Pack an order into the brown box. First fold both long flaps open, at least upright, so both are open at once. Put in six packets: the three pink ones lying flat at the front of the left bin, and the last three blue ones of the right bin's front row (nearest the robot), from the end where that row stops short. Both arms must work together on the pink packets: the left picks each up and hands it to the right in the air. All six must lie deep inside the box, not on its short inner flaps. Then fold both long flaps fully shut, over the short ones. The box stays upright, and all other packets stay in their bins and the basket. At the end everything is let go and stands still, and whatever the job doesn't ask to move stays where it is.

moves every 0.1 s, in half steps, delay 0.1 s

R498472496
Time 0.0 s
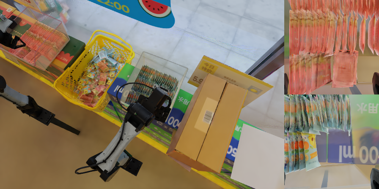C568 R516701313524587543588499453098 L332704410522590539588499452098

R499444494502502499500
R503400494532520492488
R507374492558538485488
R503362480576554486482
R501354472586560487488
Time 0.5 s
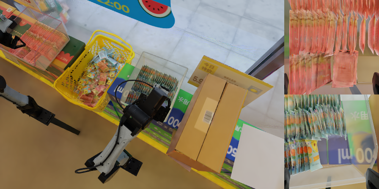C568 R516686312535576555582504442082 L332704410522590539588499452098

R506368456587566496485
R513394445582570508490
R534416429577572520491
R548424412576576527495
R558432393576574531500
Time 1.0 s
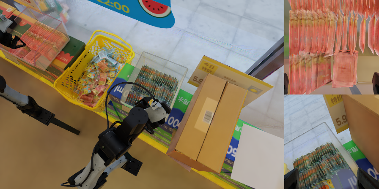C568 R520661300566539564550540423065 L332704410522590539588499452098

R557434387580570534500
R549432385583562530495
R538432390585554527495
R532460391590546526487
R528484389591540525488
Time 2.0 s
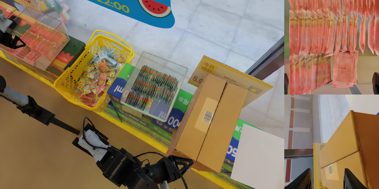C568 R539656248593527523476596486036 L332704410522590539588499452098

R500494500518498499500
R498492505509496500500
R497492504
R496490502
R495488503
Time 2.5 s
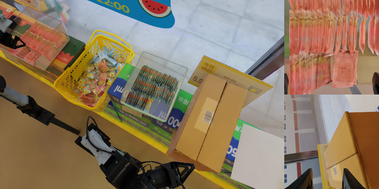C568 R539657248593526526474596494036 L332704410522590539588499452098

R495488503
R497490504
R498492501
R498496501
hold
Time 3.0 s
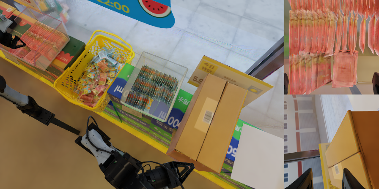C568 R539655248593525526476597493036 L332704410522590539588499452098

hold
hold
hold
hold
R512516500499490498500
R523532501501480497500
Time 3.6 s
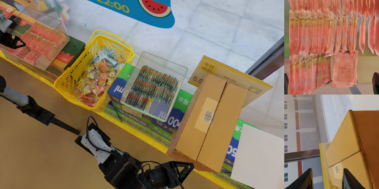C568 R539655249593525527476597493036 L332704410522590539588499452098

R529542498501476497500
R526544497502478499500
R523540501499476498500
R524542503500476496500
R523540508499474494500
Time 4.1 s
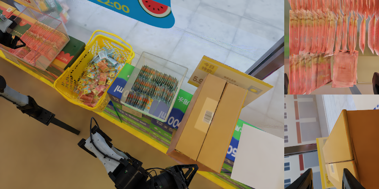C568 R544662248588523541478597492036 L332704410522590539588499452098

R522542511500476496500
R516532512500482496500
R509522509499488498500
R503514510499490498500
R503512510499492498500
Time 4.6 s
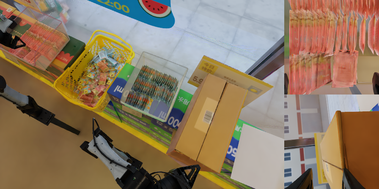C568 R546665247586521546481598491035 L332704410522590539588499452098

R505512509500494500500
R504514507
R503510505
R502506504
hold
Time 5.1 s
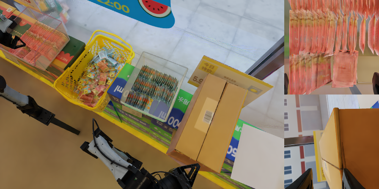C568 R546667248585521548481598491035 L332704410522590539588499452098

hold
hold
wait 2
R499498507500498500500
R500498513500494500500
R501498518500494500500
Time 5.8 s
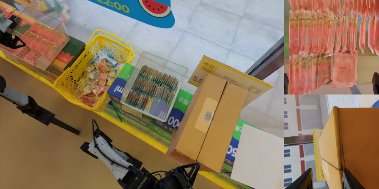C568 R547667250584521549481598490035 L332704410522590539588499452098

R501498518500492500500
R501498518500492500500
R501498518500492500500
R502500520500494500500
R502500520501494502500
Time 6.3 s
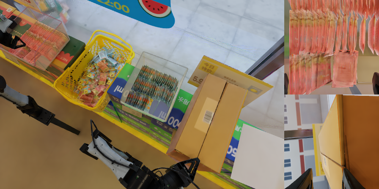C568 R547667254581521554483598488035 L332704410522590539588499452098

R500500512
R500500509
R500500509
R500500509
R500500509
R500500509
R500500509
R500500509
R500500509
R500500509
R500500509
R500500509
R500500509
R499490507508496493500
R498482505513498486500
R493476508520498482500
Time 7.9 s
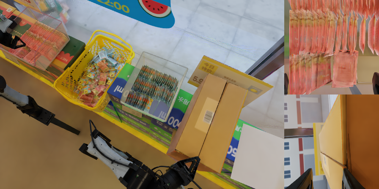C568 R548665253583516553490598485035 L332704410522590539588499452098

R485476510530496488500
R483476511532494496500
R483478511532492505500
R483476514528492505500
R481472515523492504500
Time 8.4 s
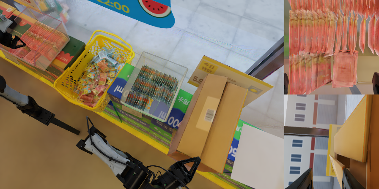C568 R547660254584501554503600494035 L332704410522590539588499452098

R483480514517494507500
R486490512513494507500
R486494499507496508500
R482496485502500508500
R490506482492502514500
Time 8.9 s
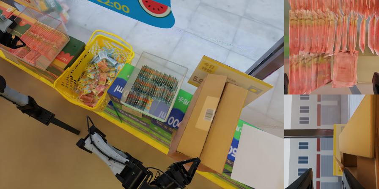C568 R545660253584502554496600503035 L332704410522590539588499452098

R498512480480506518500
R510516476467508511500
R518516470457510505500
R515508474462510498500
R511496478468510492500
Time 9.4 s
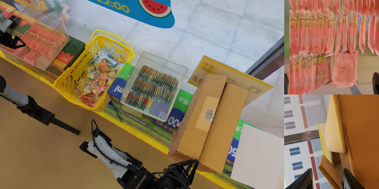C568 R546666251583520553478598498035 L332704410522590539588499452098

R503490485480508493500
R500490488488506495500
R501488490492506498500
R500490491494506497500
R501492490495504498500
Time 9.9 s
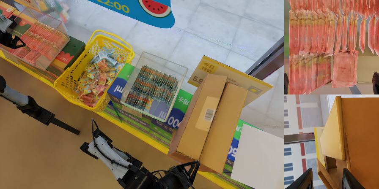C568 R546665250584521550481598491035 L332704410522590539588499452098

R501496493
R500496496
hold
hold
hold
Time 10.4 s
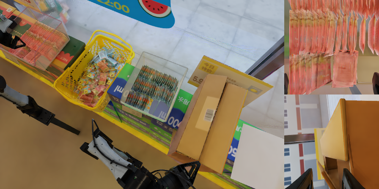C568 R546665250584521549482598489035 L332704410522590539588499452098

R502502512503496501500 L514522483484506509473
R503502526500490500500 L526542468470510516473
R504504537501486502500 L527562470463512520480
R505502543503484501500 L515574481465506524492
R503488539502490499500 L502574487470502521500
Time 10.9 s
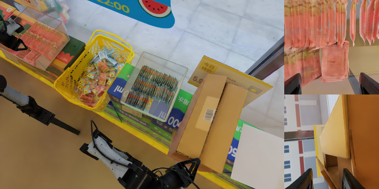C568 R547665255581522555482598488035 L337714405516597519584497446064

R501474536 L497566490475498521500
R495466532495498496500 L495540498487498514500
R490458533488498491500 L496520502494498510500
R481462540471488477504 L497506504
R474470544458478464500 L500504504
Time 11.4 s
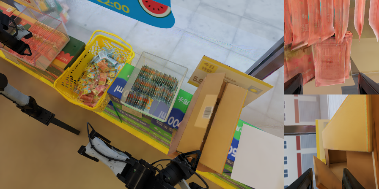C568 R547659259581522554486597481036 L336720403509599511585498447064

R469474547443470454507 L500504504
R461472553437466448505 L502504504
R457474555433464441506 L502504504
R454478553433464439500
R451482552433464436505
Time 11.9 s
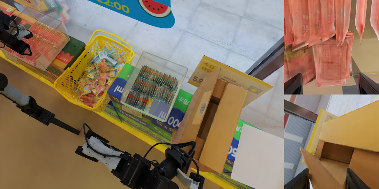C568 R542656265580520557518582446044 L336720404508599511585499447064

R452486549435464435500
R451496547436464437505
R453504544436466437500
R454512541436468437505
R453516539437470439500
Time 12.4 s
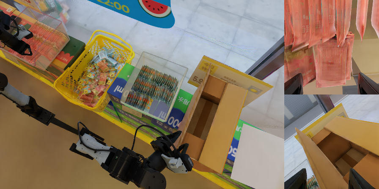C568 R533654272576515563554539425050 L336720404508599511585499447064

R450520541442472443505
R447524540448472446500
R447532540460476456500
R445536541469478464500
R455546538481482478500
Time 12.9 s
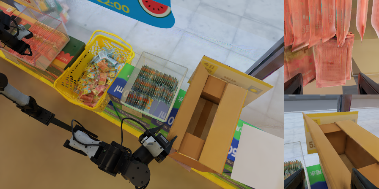C568 R522657278573512567568493427054 L336720404508599511585499447064

R459552538490486490500
R472560531498492496500
R481566524
R496570514505502509500
R506568506507504512500
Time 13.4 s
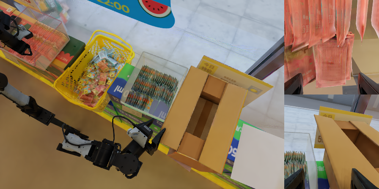C568 R515667285568510572573480434054 L336720404508599511585499447064

R511550499507504512500
R510532497506504511500
R506518499505502509500
R504516500504502507500
R503516501506500506500
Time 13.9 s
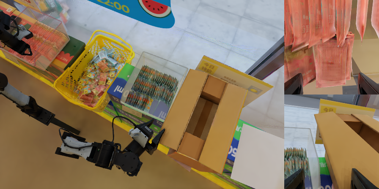C568 R516671285569511571572482433054 L336720404508599511585499447064

R503516501506500506500
R503512501506500506500
R500506500
hold
hold
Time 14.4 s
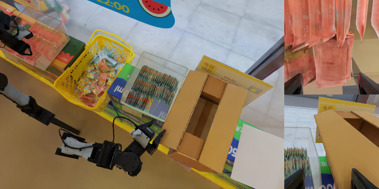C568 R517673285569511571572486432054 L336720404508599511585499447064

hold
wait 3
R506472503497500499500 L503516501493500504500
R513446507 L503534501486500508500
R554432503477506495500 L501542502484498509500
R590440494459514491500 L496540502487496509500
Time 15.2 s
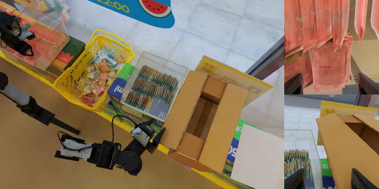C568 R517667287567512574574485435054 L337725404506600505584497446064

R625456487441524484500 L496528500493496508500
R641468478429530477500 L495524498497496506500
R638478486416526471500 L495514498
R634484495408522468500 L494506497
R626494506400518468500 L495498498501498502495
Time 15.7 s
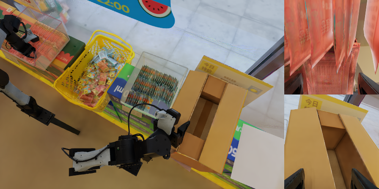C568 R542661290573534559568455443054 L337729404504600502585498447064

R624500510399516469500 L495498498501498502495
R604506503417514473500 L495498498501498502492
R587504492435512476500 L495498498501498502492
R564508488457510484500 L495496498501498502492
R553512492471506488500 L496496500501500502492
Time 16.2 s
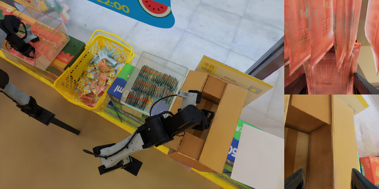C568 R563665295579549536560426468054 L337730404503600502585498447051

R546516497483502493500 L495484496503500501492
R544520501488500495500 L493472492504500500492
R532524501491500500500 L494448494513500495495
R521522500492500502500 L497426499524500489495
R514512497494500501500 L501400506535500481506
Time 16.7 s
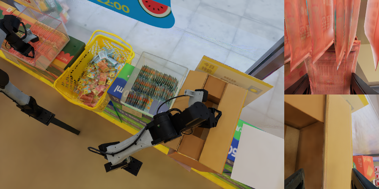C568 R569668295581548534558423472054 L337727403504600503585499448047

R511508496 L507386512544502476500
R523516496 L514370504552502462500
R536524494493500499500 L518356490557502453500
R544534492491502500500 L532338487562502443500
R548536492488502500500 L550328491568504436500
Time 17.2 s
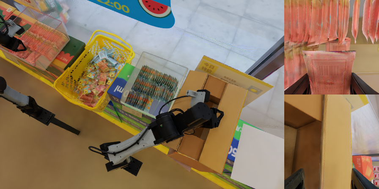C568 R573669295582547533556422473054 L335705404521592533588497452047

R547528490482504496500 L598358522554504436500
R548520488474508494500 L635388552538502440500
R534514488478508494500 L665432565513500445500
R522506490484506495500 L670464565493494449500
R509476488493508490500 L670482553481490453500
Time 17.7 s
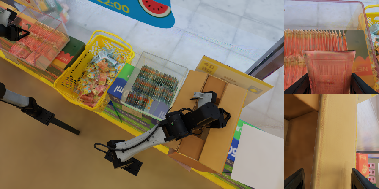C568 R580674294584548526554418479054 L361685415549568555583483446047

R504458486495510487500 L666488542477486458500
R505438484497512481500 L665482522478484460500
R503426485499512478500 L664474513482484459500
R504426482499514478500 L666474499480484459500
R506428478499516478500 L662476489478486460500
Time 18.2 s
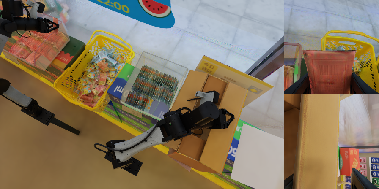C568 R581664290590540519544413477054 L403684419566558548575455451047

R507430471501516477500 L658476468474488460500
R508434464500516475500 L654474452472490461500
R510442456501516477500 L651472438471492459500
R510444447499514478500 L649468430471492459500
R510450435498512480500 L645474423469494460500
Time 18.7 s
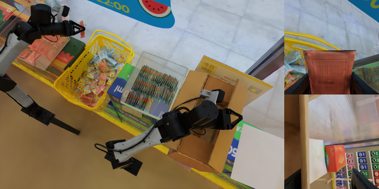C568 R584655285595527513530409472054 L438681406580546539560431459047

R509456433499510482500 L643478420468494463500
R509464441499504485500 L634478407465496465500
R510472447498500488500 L625476395462498464500
R511480453499498489500 L609470382460500465500
R512486459498498492500 L598468371459502466500
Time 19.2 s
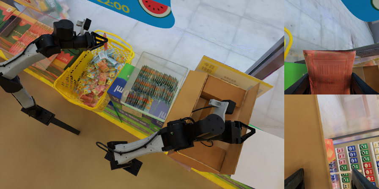C568 R589650273598518508520407470054 L466679381590534526540412475047

R512494464499496494500 L593472365455504468500
R514496467499496494500 L593476365455504468500
R482504501509490504500 L585482376457504471500
R446506534520484512500 L578484389462502475500
R404502571538476520500 L561482416468500479500
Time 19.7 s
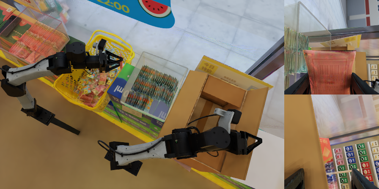C568 R590653269597520511523408468054 L483677354597522514523403495047

R373488589553474521500 L548476437474498482500
R359482604563470523500 L527476470484498488500
R359488604567470527500 L513474491493496490500
R365500603567472532496 L507474501498496492500
R369508603568472536500 L505474502498498492500
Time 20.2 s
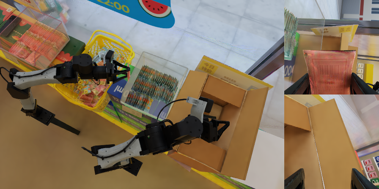C568 R560652291587528540547431445053 L488677346597519512518402506047

R368512601567472539495 L506478499501500493500
R367510600566472542500 L506480499
R365516594565466544495 L504486498
R365522587562460546500 L504492498
R371530577555450547500
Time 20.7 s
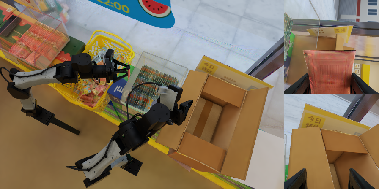C568 R535656309569526567572465440047 L489675346598516512515401506047

R370536571550440546500
R375544563542430543500
R374550557536422542500
R376552552530414538500
R373554547527410538500
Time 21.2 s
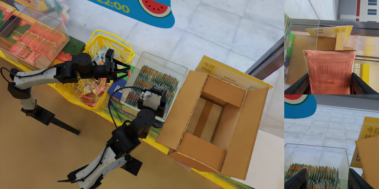C568 R514665321530515594595497470047 L489675346598516512515401506047

R371552539523418533500
R369550531517426532500
R384534522510450522500
R407522514502472517500
R447510506500488509500
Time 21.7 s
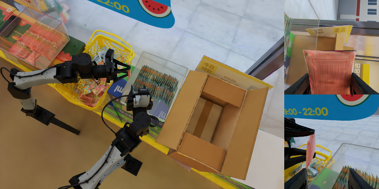C568 R491674328487504599598512512047 L489675346598516512515401506047

R483502502
hold
R505502504
R502502504
hold
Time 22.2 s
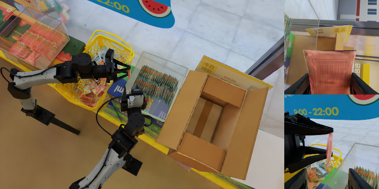C568 R489673327486503599598513513047 L489675346598516512515401505047

hold
hold
hold
R498496522499500503495
R497492540498500501495
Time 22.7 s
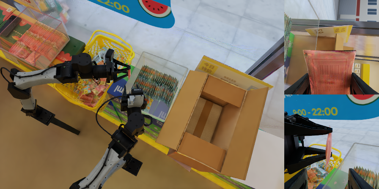C568 R488673328486503599598514513046 L489675346598516512515401505047

R498492556498502501492
R502482558504506498492
R501472547507506496492
R502470538507508496493
R503468519507506496492
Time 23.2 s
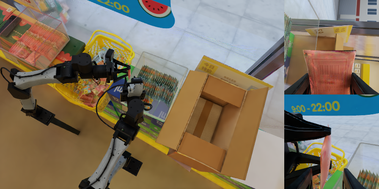C568 R487678341484507599598517514034 L489675346598516512515401505047

R503464505507506496492
R503462496509504495492
R500464496509502495492
R500466496507500496492
R497468495507500496492
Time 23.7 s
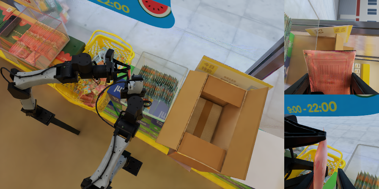C568 R488676342487506599598516512020 L489674346598516512515401505047

R497474495505500497492
R498486496504500498492
R501492497502500499493
R503494496502502499494
R504496498502502499495
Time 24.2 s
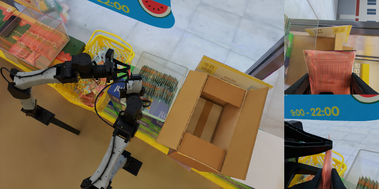C568 R487674342485504599598515514008 L489674346598515512515401505047

R504496498501502497495
R504496498501502497495
R502496499501502497495
R502498499501502497495
R502498499501502497495
R502498499501502497506 L498504501499500503528
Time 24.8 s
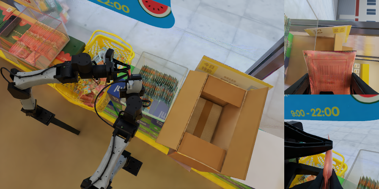C568 R487674342486504599598516514005 L489674346598515512515401505047

L498504501498500501528
R529498498 L471496497500498500514
R557502496 L442490498
R591492480492510498500 L406494537512494509500
R602484465485522494500 L383476578523492513500
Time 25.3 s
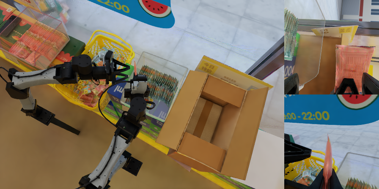C568 R498672340495505600599514504006 L484679346597521512521402505074

R589462442481540485500 L375472623535488518500
R576450431479552477500 L383484653544486522500
R581446424476564472500 L393504651548490529500
R595450416472574470500 L400520643549494535500
R612460409467580473500 L394518635547496536500
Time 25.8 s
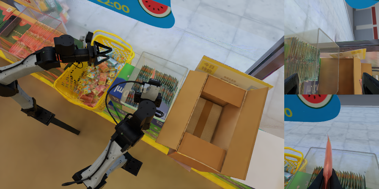C568 R513660325531518593595500468006 L462679376589534530539409487074

R623472403461582478500 L383502628548498533500
R635486392455580484500 L367488611546500534500
R643500386449576489500 L352480597545504532500
R642512380447568495500 L345472584543506533500
R637518380445562500500 L342472577541506534500
